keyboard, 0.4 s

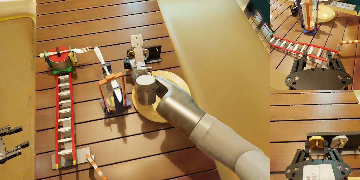R -8 744 575, -17 45 87, 98 0 20, 31. L -306 598 196, 76 37 54, 58 0 -82, 43. Camera 809, 0 87 50, 100 0 0

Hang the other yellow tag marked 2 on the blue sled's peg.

R> d12 r15 s39 q1 x6
